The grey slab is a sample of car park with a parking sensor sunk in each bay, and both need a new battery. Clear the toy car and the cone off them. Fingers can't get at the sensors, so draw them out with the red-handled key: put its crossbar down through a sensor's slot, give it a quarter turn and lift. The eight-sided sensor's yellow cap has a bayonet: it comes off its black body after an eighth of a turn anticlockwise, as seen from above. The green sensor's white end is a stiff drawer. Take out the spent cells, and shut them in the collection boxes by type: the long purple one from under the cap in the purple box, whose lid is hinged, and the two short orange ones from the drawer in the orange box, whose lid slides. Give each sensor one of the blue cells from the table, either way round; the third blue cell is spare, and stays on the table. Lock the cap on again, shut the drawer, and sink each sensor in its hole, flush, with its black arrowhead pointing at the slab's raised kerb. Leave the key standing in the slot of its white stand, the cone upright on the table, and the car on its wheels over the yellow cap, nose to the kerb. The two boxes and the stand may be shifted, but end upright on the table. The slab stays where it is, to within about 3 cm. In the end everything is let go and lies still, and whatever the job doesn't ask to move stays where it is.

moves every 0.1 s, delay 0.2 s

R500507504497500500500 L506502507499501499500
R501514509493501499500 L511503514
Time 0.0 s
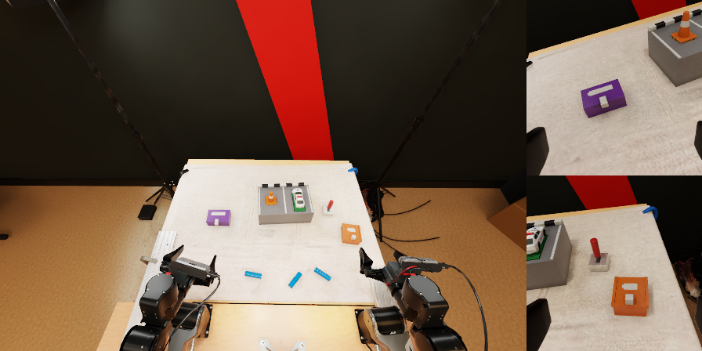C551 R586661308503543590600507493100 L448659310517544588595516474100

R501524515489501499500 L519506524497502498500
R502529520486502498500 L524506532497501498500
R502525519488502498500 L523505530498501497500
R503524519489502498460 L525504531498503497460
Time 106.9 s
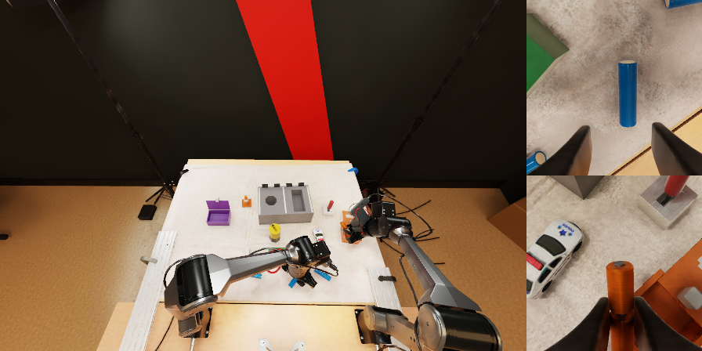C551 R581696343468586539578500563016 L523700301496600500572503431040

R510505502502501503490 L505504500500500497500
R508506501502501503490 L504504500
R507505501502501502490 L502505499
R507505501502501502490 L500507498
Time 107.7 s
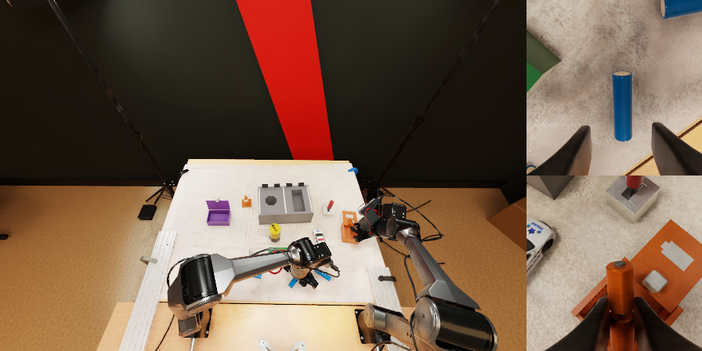C551 R588697345468584545582500558016 L525703302498600501572502431040

R500504499 L499502498
R499503499 L499502498
R499503499
R499503499
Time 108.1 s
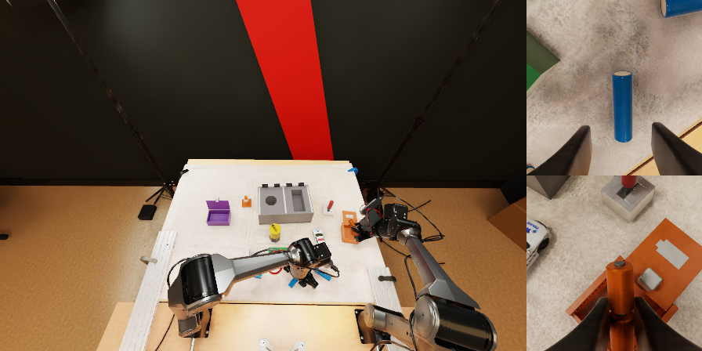C551 R589697345469583546582499558016 L525704301498600501572502431040

R499503499
R499503499
R499502499
L501498500
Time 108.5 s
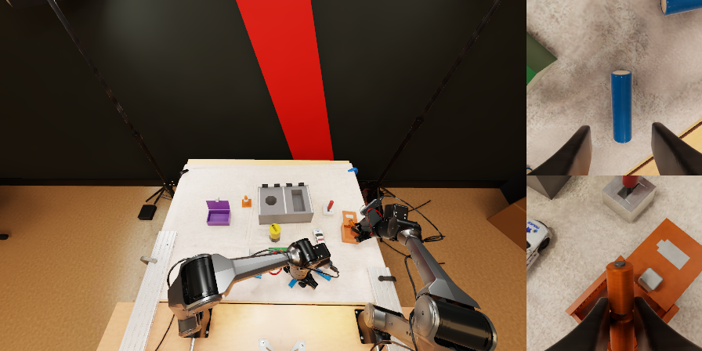C551 R589697345467583546581500558016 L525704301498600500572501431040

hold
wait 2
R500508500 L501509500
R500514500 L501517500
R500514500 L501518500
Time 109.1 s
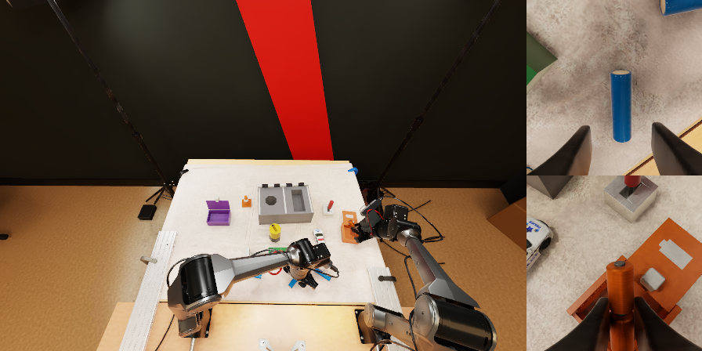C551 R589698345467582546581500558016 L525704301499600500572501431040

R500513500 L500520500
R500512501499501500490 L500519500
R500512501 L500518500
R500510500498501499490 L499517499
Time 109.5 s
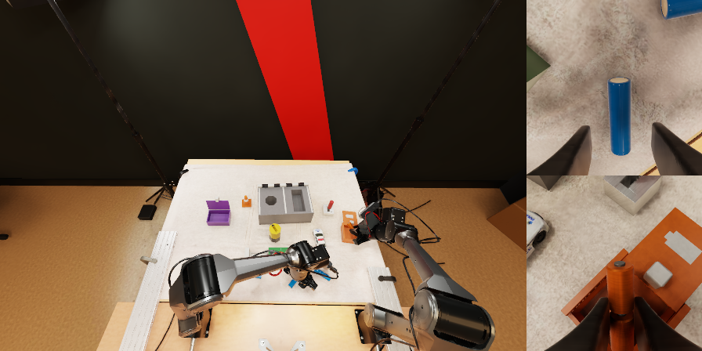C551 R589702345467582546581500558016 L526708301500600501572500431040

R501510499497501497490 L499515499
R501509499495501496490 L499515499
R501509499494501495490 L499513500
R500507499495500496490 L498512500
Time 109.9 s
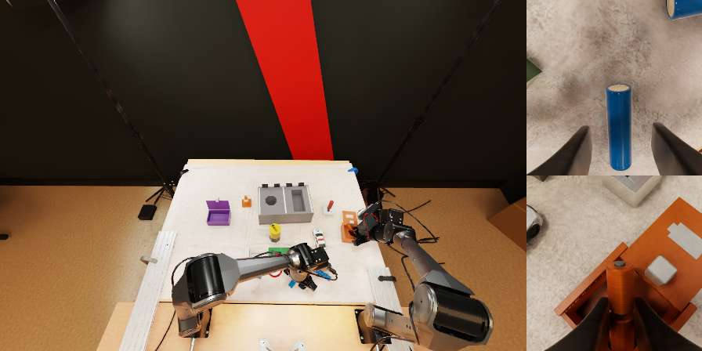C551 R589705345467583545581501558016 L526711301500600501572500431040

R501505500495500496490 L498511500
R501502501497501497490 L498509499
R500500502498501498490 L498508499
R500498502 L498507499
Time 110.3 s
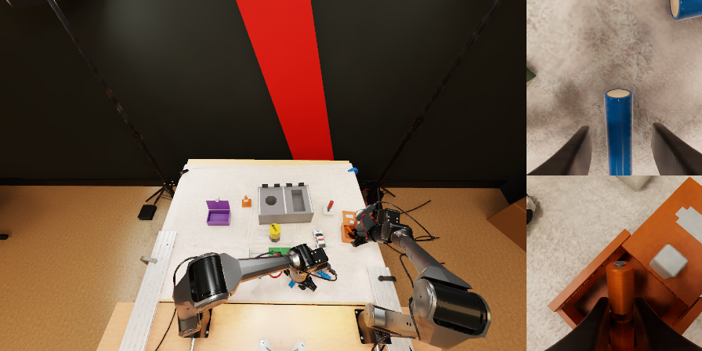C551 R589709344470587540581501558016 L526713301500600501572500431040

R500498502 L498506500
R500498502 L497506500
R500498502 L497506499
R500498501 L498505500
L499503500
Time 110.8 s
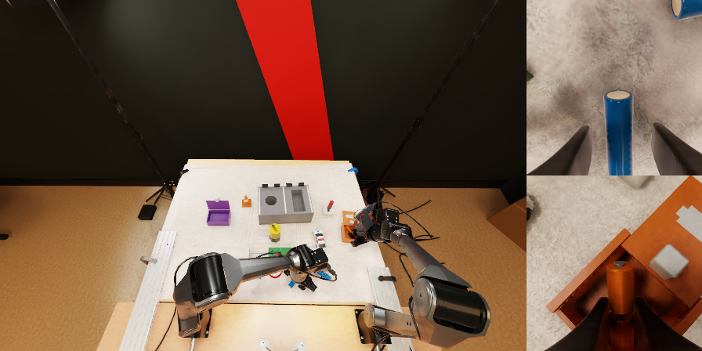C551 R589709344471587540581500558016 L526714301500600500572500431040

hold
hold
hold
hold
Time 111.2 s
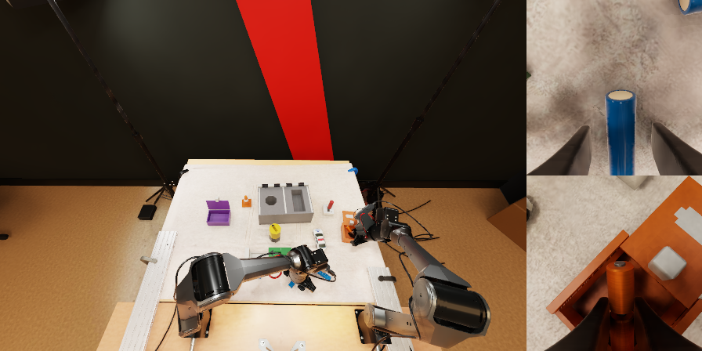C551 R589709344472588539582501558016 L526715301499600500572501431040

R500500501500500500514 L500500500499500500460
R500500501500500500509 L500500500499500500460
R500500500500500500506 L500500500500500500474
L500499501500500500482
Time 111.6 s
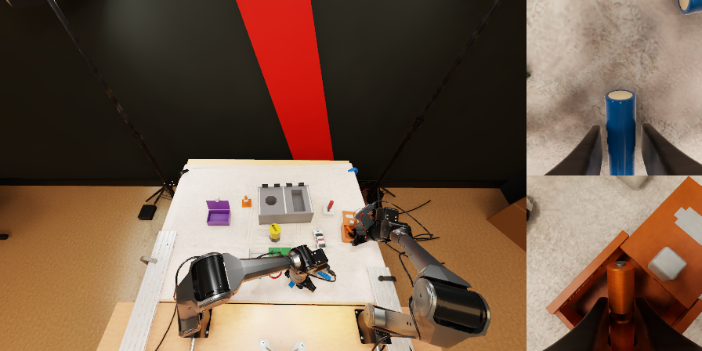C551 R589708344472588539581500558021 L526715301499600500572501431022

L500499501500500500482
L500500501500500500482
hold
hold
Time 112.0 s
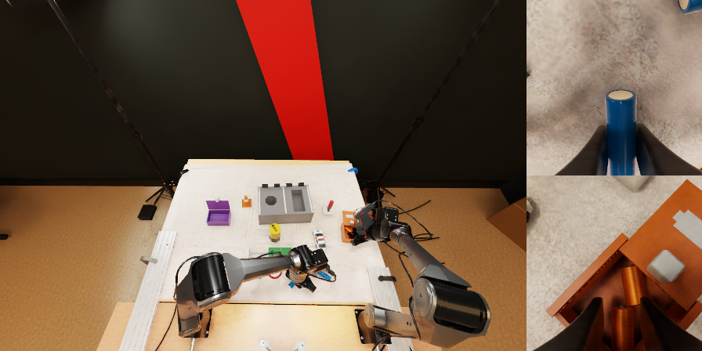C551 R589708344472588539581500558025 L526715301499600500572501431018

R503493496
R506486492
R508477493500497499500 L500491500500504500490
R509471495500493499500 L500483500500508500490
R506474504500487498500 L494471504500514500490
R502479511500483498500 L488460508501518499490
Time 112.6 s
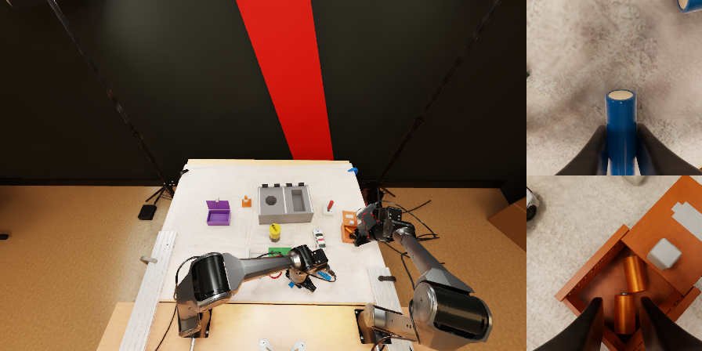C551 R591705342472589537581502559024 L526715301498600499571501429018

R500488510500486499500 L489466509501514498490
R499494511499485499500 L483469513501515499490
R498495512498483498500 L477472516501516499490
R497495512499484498500 L477476515501515500490
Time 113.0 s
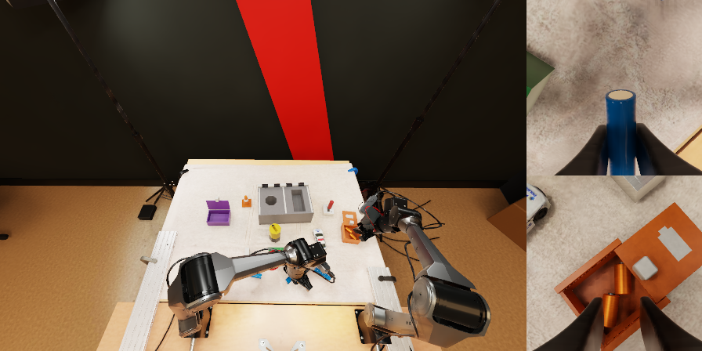C551 R592699345469590532572500570024 L523706302499600499558500419018

R497496513499483498476 L472479517501516500490
R497497515499481498476 L466483518501518501490
R497498513499484498489 L469488515500516501490
R497498513499483498500 L467493517501516501490
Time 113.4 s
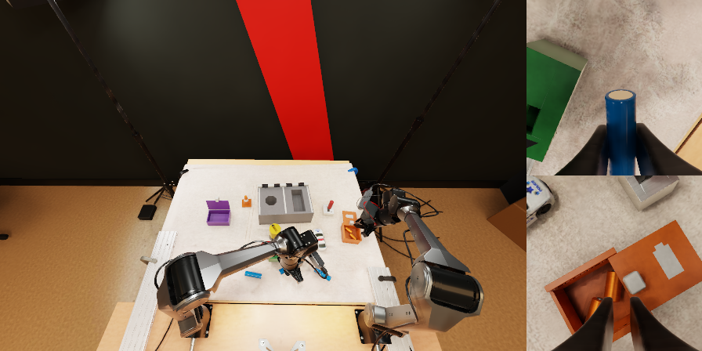C551 R593698349466591524559500581006 L517699308500600499544499410018

R498499514499482497500 L465498519501517501490
R499499512499484497500 L468500517501516501490
R499499512499484497500 L470502517501515500490
R498499511499485497500 L473503516502514500490
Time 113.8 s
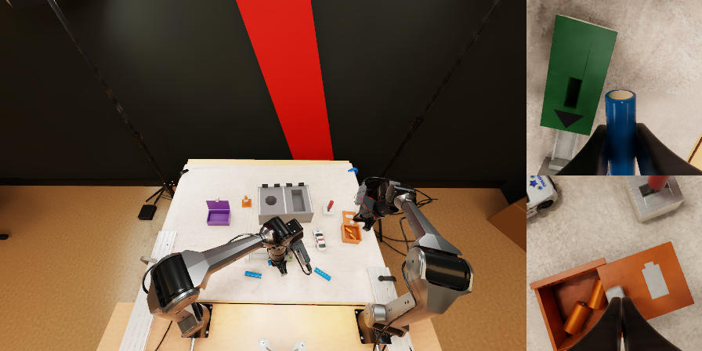C551 R593698354465592517544501590000 L507697314499600498527498404018

R498499511499486497500 L476504516502513499490
R499499507500489498500 L482503513502510499490
R499499506500491498500 L485502511502508499490
R499499505500492499500 L487502509502507500490
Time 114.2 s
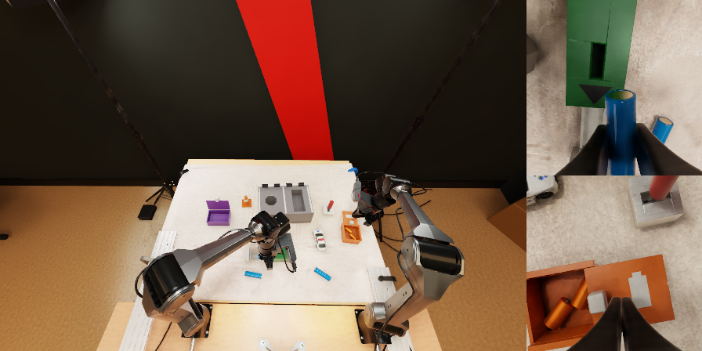C551 R593698358465593510530501595000 L499699319499600497512497401018

R499499505500493499500 L488501508502506500490
R499499504500494499500 L490501507502505500490
R499499503500494499500 L490501506502505500490
R499499503500494499500 L490501506502504500490
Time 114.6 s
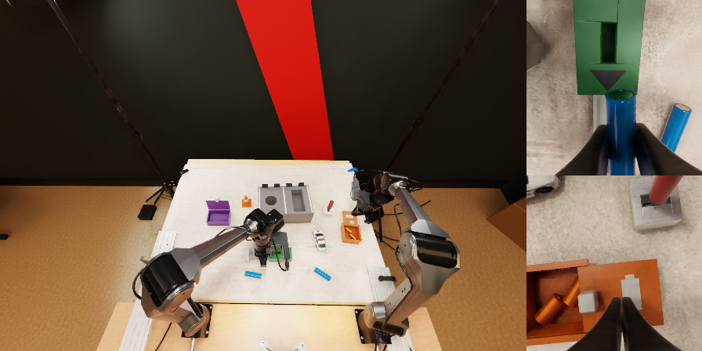C551 R593698360466594508523501597000 L495700322499600497505497400018

R499499503500494499500 L491501506502504500490
R499499502500496499500 L492500505502503500490
L493500505502503500490
L494499504
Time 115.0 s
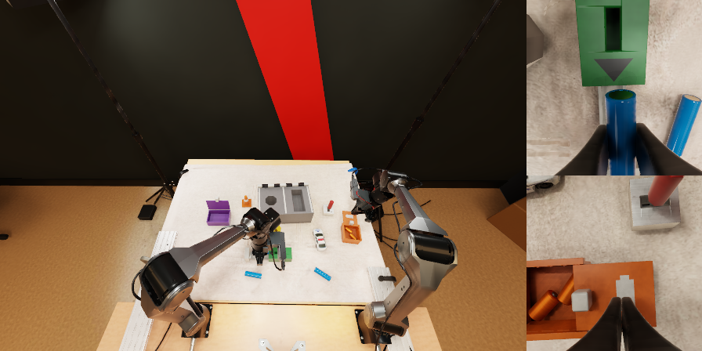C551 R593698361466594506519500598000 L493701323499600497501497400018

L496499503
L497499502
L497499501
L497498501
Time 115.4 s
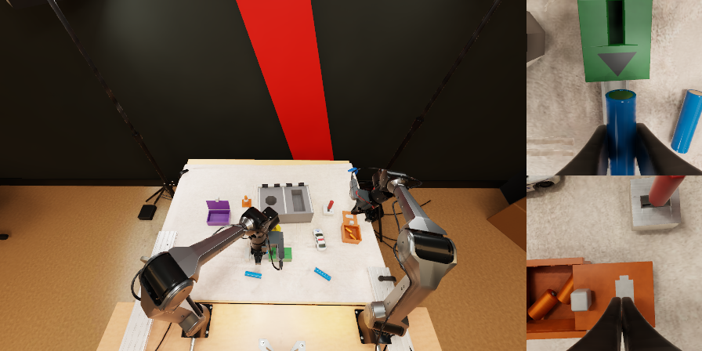C551 R593698362467594506518500598000 L492702324500600497499497400018

L497498501
L498498501
L499499501
hold
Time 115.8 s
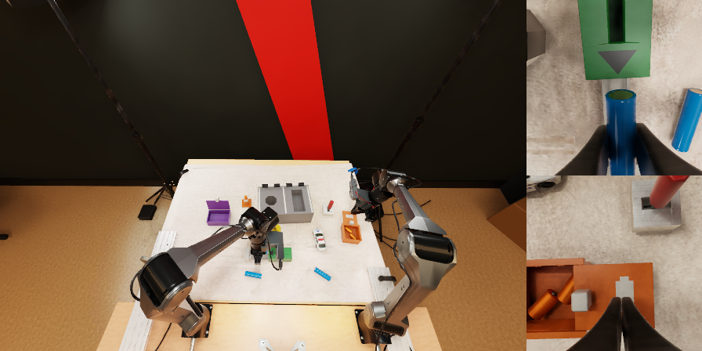C551 R593698362467594505517500599000 L492701324499600498498498400018

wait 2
R499509498 L500505500
R498517496500499500500 L500509501501500499490
R497521485 L500517501
R496521476 L500522501
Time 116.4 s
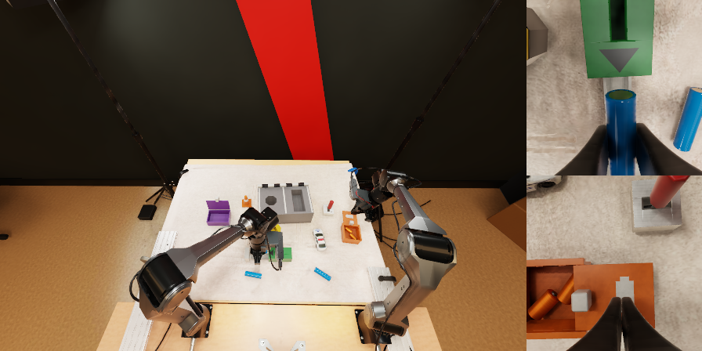C551 R593698361467594505517500599000 L492702324500600499498499400018

R496513470 L500522500
R497503471 L500521500
R498498475 L500517500
R499498479 L500514500
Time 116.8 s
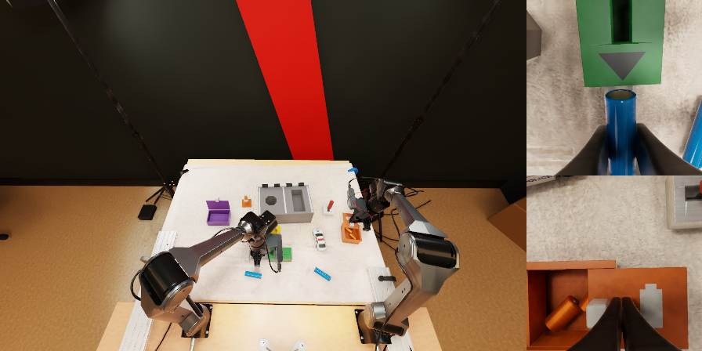C551 R591704353466594503515503599000 L491707324501600500498500400018

R500499482 L500511499
R501500485 L500509499
R501500487 L499508499
R502500491 L499507499
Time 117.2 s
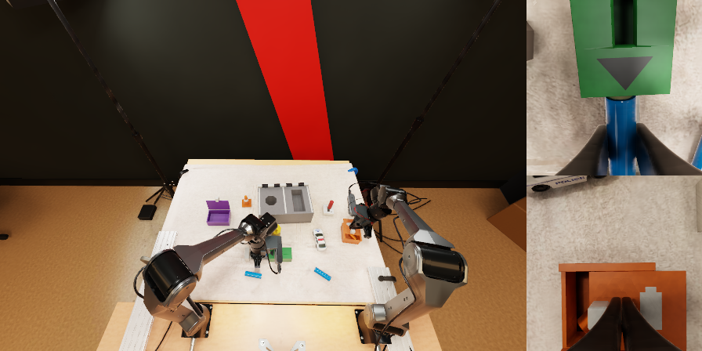C551 R589704347466594503515502599000 L492710324501600501498501400018

R502500492 L499507499
R502500491 L499507499
R502500491 L499507499
R502500491 L499506499
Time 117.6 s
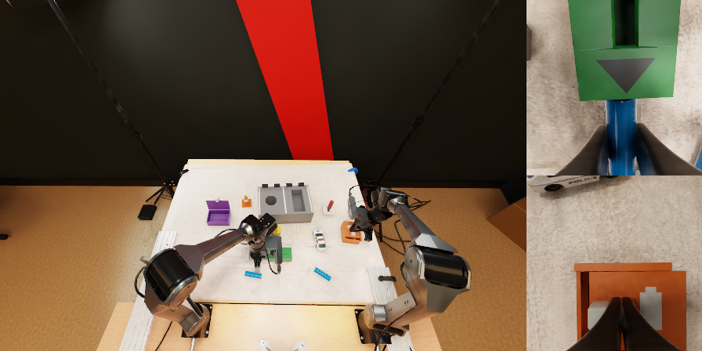C551 R589704344466594503514502599000 L492711324501600501498501400018

R502500492 L499506499
R502500494 L499505498
R503500497 L499505498
R503500498 L499504499
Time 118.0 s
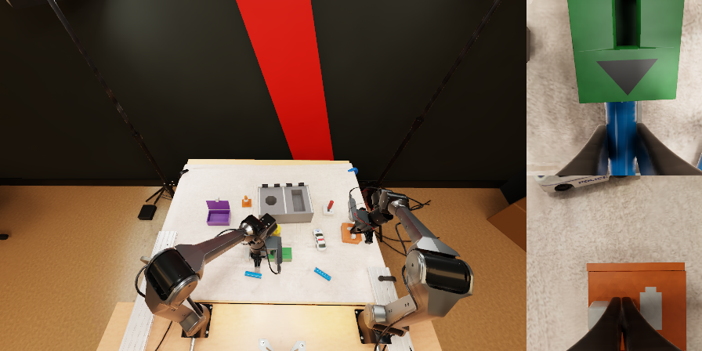C551 R588704342466594503514502599000 L492712325501600501498501400018

R503500498 L500502499
R502500498
hold
hold
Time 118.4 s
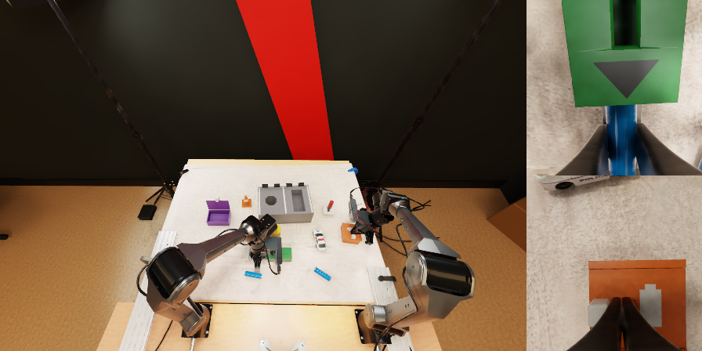C551 R589704342466594505515501599000 L491713324501600500498500400018

hold
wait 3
R500493504 L500500500500500500514
R501485508499500501500 L500500500500500500513
R490476505500499504500 L500500500500500500511
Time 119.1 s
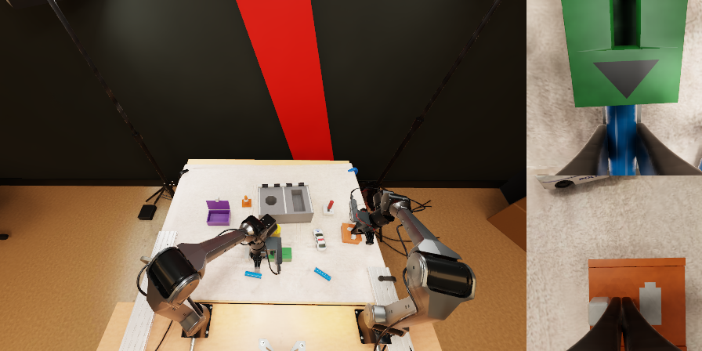C551 R589704342467594505515500599000 L491713324501600500498500400018

R479469499500497508500
R465477493501497510540 L500494500
R457484491501497510540 L500489500
R452492489501497509540 L500484500
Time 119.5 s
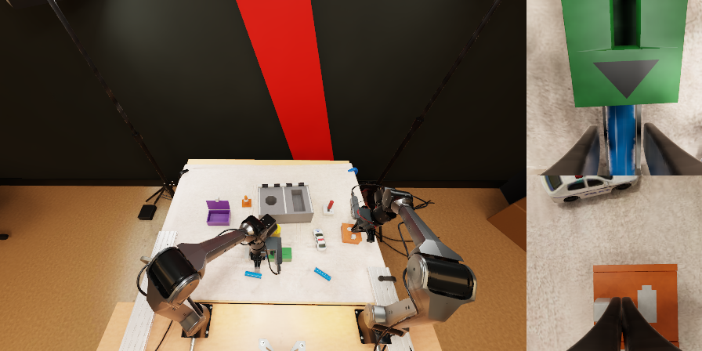C551 R587698341463593504514501599005 L491713324501600500498500400030

R466497493501498507537 L501484501
R467497494501499507524 L502479502501500498500
R463496494502499507510 L502474503501500496500
R455496491502498509500 L502469502501500495500
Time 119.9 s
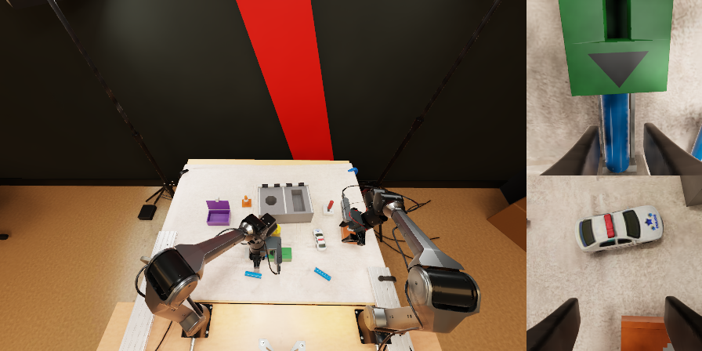C551 R574696338456590503511502599062 L491711324499600499498498400030

R466497494502499507500 L503476502501500495500
R466496494501499507500 L499481501500500492500
R463496493501499508500 L495485501500500489500
R455496490501498509500 L490485500500501486500
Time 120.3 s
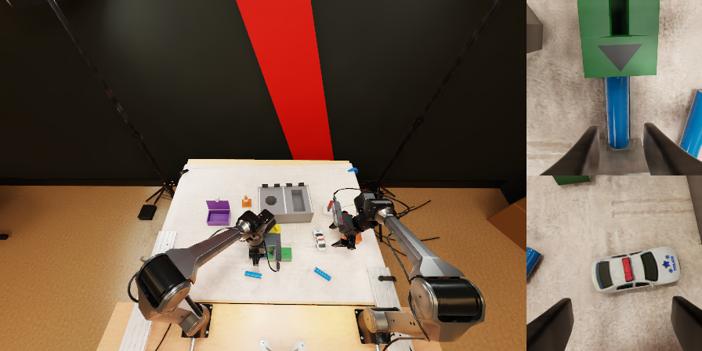C551 R564695335450587503509502600067 L491704324502600499499499400030

R466496493501498507500 L493489499500501489500
R465495494501498507500 L490492499501501488500
R462495493501498508500 L486494500501501486500
R455495489501498509500 L481494500502501484500
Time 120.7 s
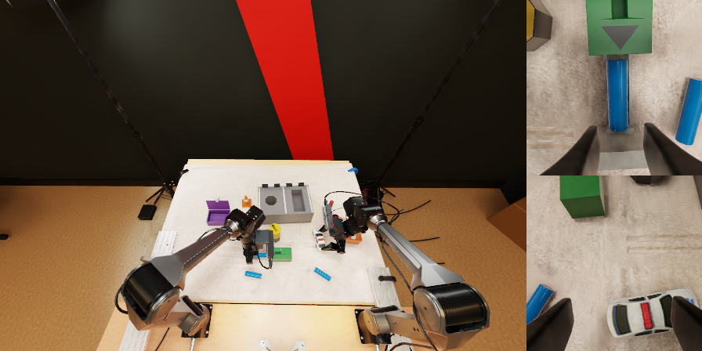C551 R553695332445583502507502600067 L487701324513599498499498400030

R466495493501499508500 L488495501502501487500
R465495493501499508500 L488497501502501487485
R461495492501498508500 L485498501502501486485
R454494488501498509500 L481500500502502484491
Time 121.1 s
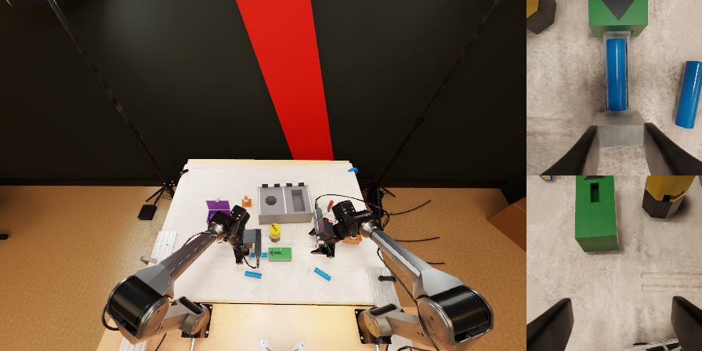C551 R542695329440580502506502600067 L481700324526596498500498400027

R465494492500498508500 L487499500502502487500
R465494492500498508500 L486503500502502485500
R464495492501498508500 L483505501502501483500
R466496492500498507500 L484505501502501484500
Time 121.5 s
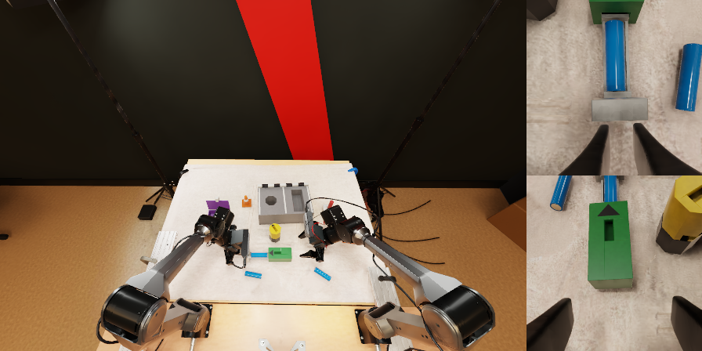C551 R531695326435576502504501600067 L475702324539592498499498400015

R471500495500499505500 L487510500502502485500
R477504498500499504500 L490513500502501486500
R482506499 L493512500501501487500
R486507499 L500511500501501491500
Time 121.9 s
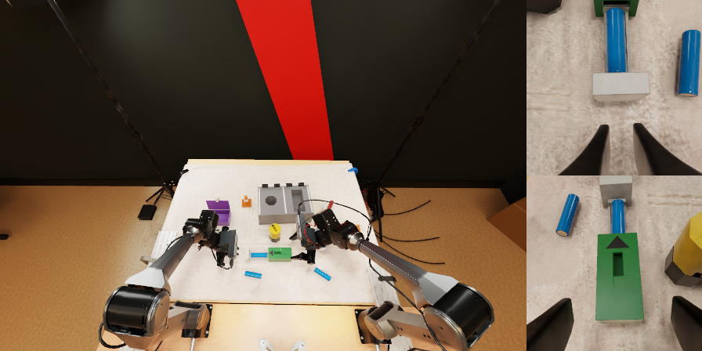C551 R523695324431572502502500600067 L470704324553585498499498400015

R489506500 L506509501501501494500
R491506501 L508508500501500496500
R492505501 L509506500501500497500
R492505500 L510505499
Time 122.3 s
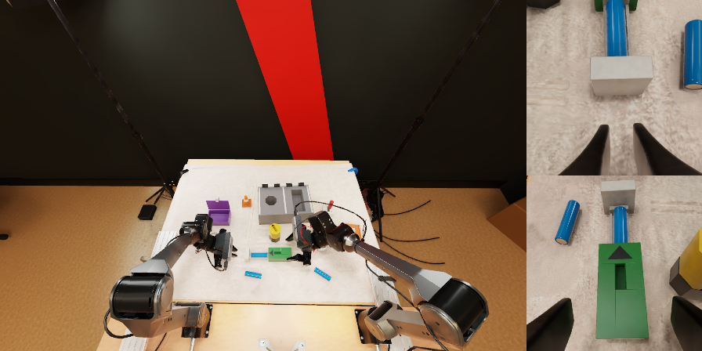C551 R520696323430571501502500600067 L468708325560580498499499400015

R492505500 L510505499
R493504500 L509504499
R494503501 L508503499
R495502501 L507503499
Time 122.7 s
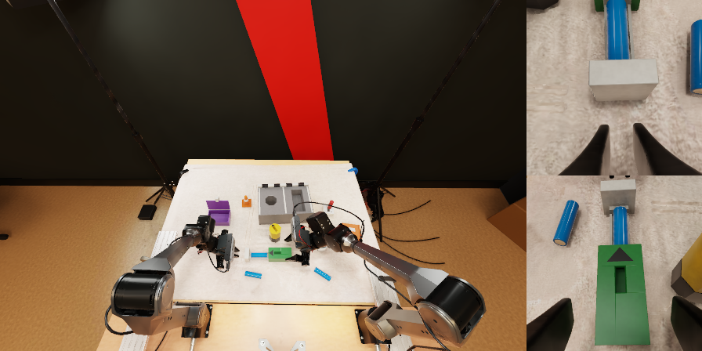C551 R518698323430571502502500600067 L470710325560580500499500400015

R495502501 L506502499
R495501501 L505501498
R495501501 L504500498
R496500501 L504499498
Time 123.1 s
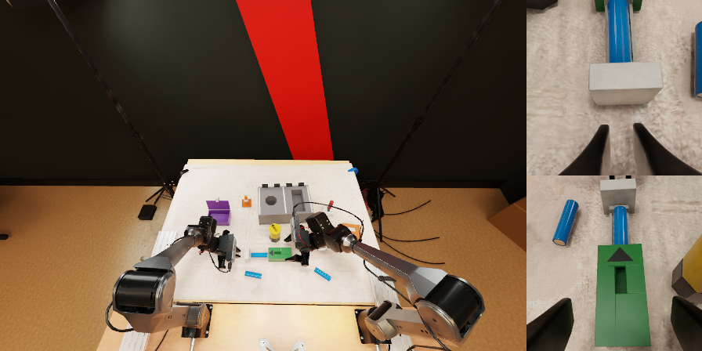C551 R518698323430571501502500600067 L471711325560580500499500400015

R497499502 L504499498
R498498502 L504499498
R498498502 L503499499
R499498502 L502500499
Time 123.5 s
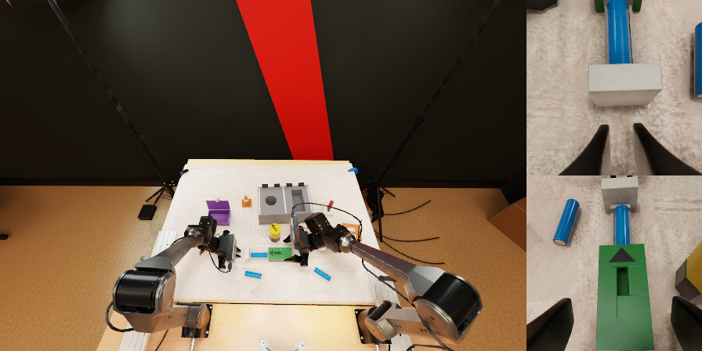C551 R518699323430571501502501600067 L471711325561580500499500400015

R499498501
hold
hold
hold
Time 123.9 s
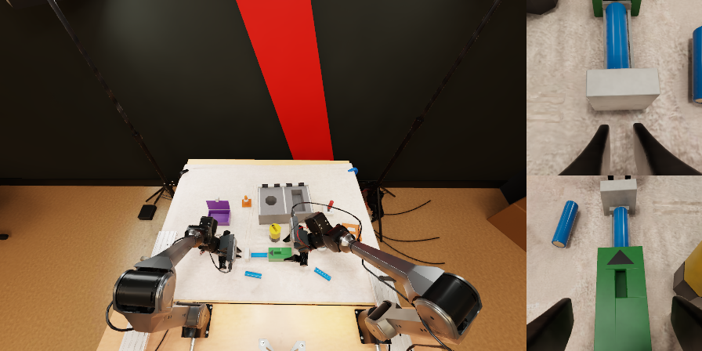C551 R517698323430571501502501600067 L472711325562579499499500400015

R493505500
R487510500
R488510500
R489509500
R491509500
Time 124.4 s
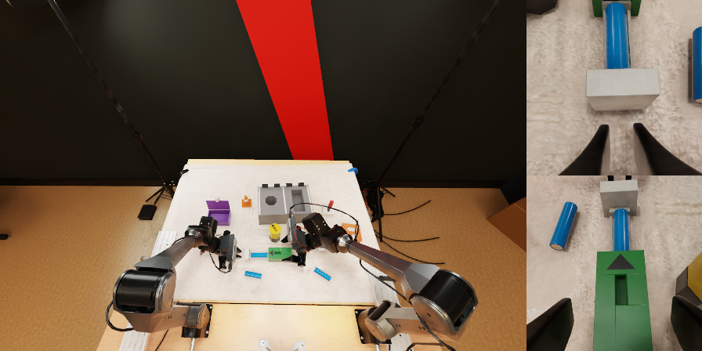C551 R515700323430571501502500600067 L472711325562579499499500400015

R491509500
R492508500
R493508500
R494507500
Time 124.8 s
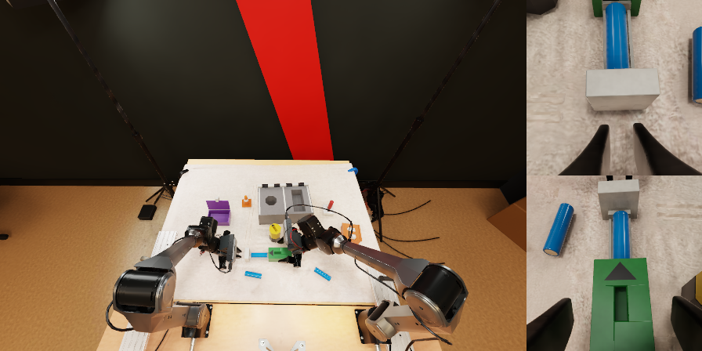C551 R512703324430571501502500600067 L472711325562579499499500400015

R495506500
R496505500
R496504500
R497503500
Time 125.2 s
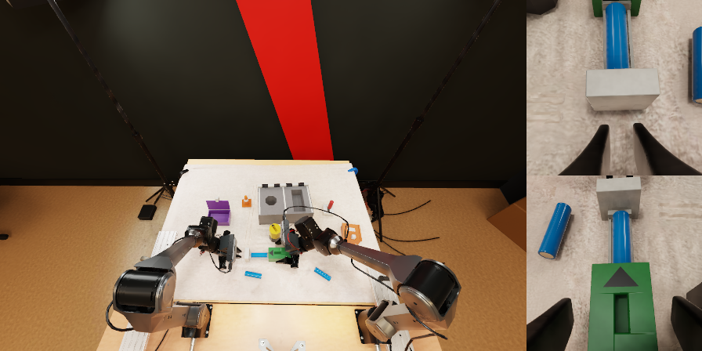C551 R510705324430571501502500600067 L472711325562579499499500400015

R499502500
hold
hold
hold
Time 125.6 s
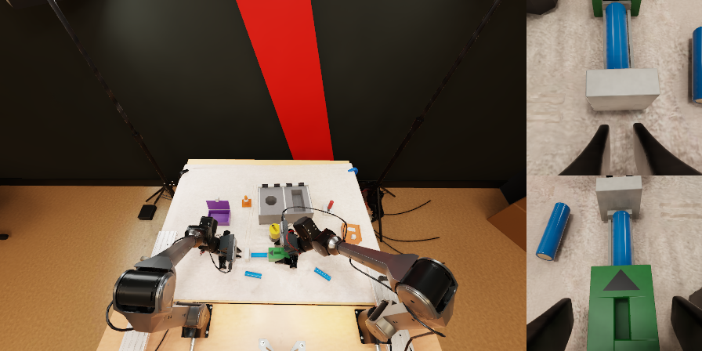C551 R509706324430571501502500600067 L472711325562579499499500400015

R500501500500500500460
R500500500500500500460
R500500500500500500460
R500500500500500500460
R500500500500500500460
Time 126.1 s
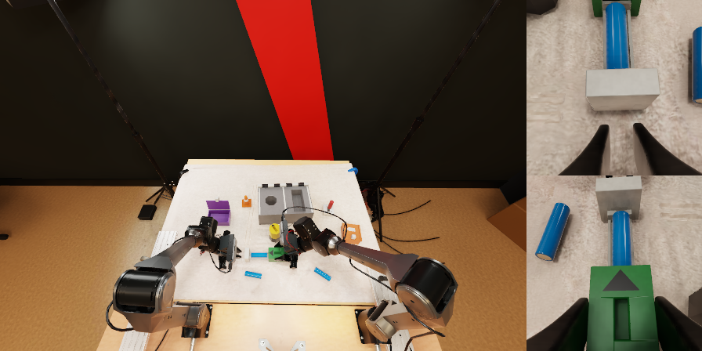C551 R509706324430571501502500600044 L472711325562579499499500400015

R500500500500500500460
L502500500
L504500499
L513500499
L521499499500501500500
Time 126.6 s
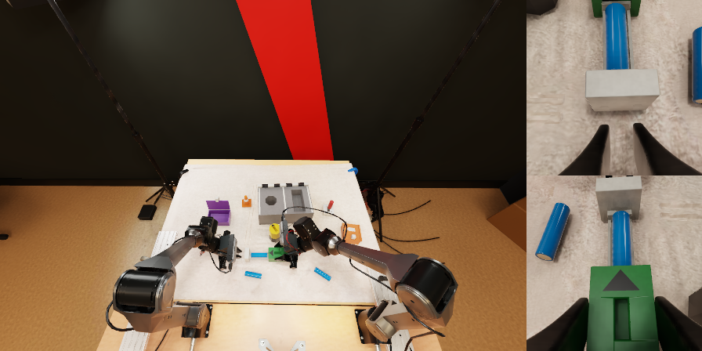C551 R509706324430571501502500600044 L473711324562579499499500400015

L528499501
L532498502
L534497502
L532497502
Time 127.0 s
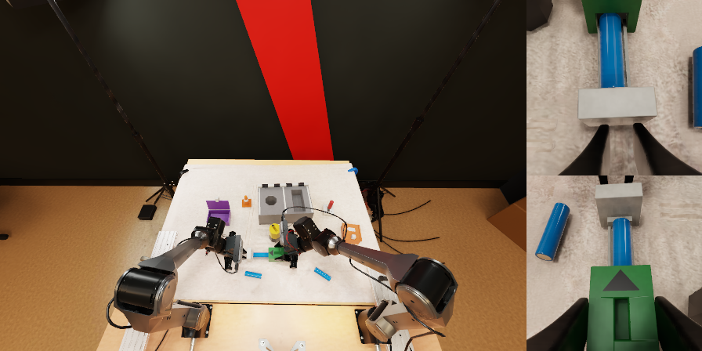C551 R509706324430571501502500600044 L478712324561579498498499400015

L526497502
L522497502500500498500
L519497502
L518497502
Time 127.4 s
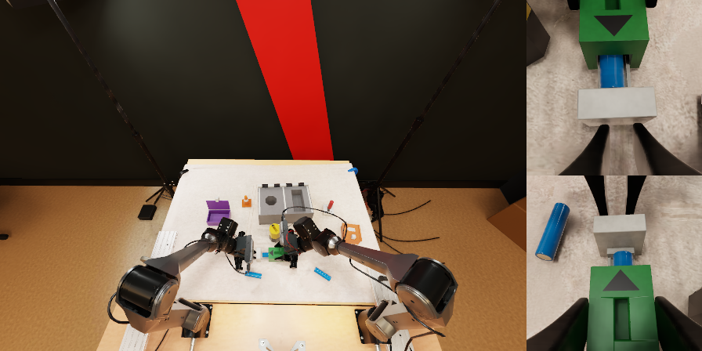C551 R509706324430571501502500600044 L487712323561580498498499400015

L516496504
L512496505
L512495505
L512495505
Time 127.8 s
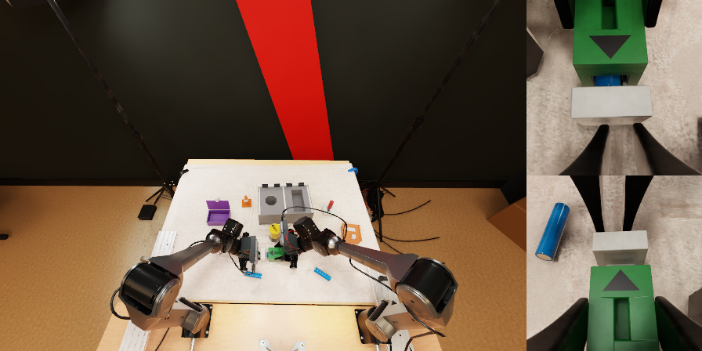C551 R509706324430571501502500600044 L491713322561579497499497400015

L513495505
L512495506
L512495506
L510495506
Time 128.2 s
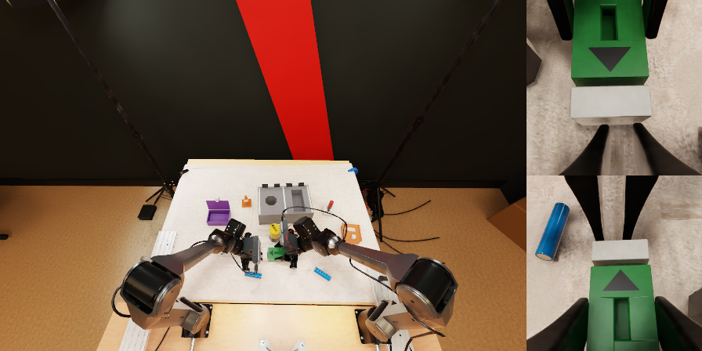C551 R509706324430571501502500600044 L494713322561579497499497400015

L508494506
L507494506503500499500
L507494506503501498500
L507494506503501498500
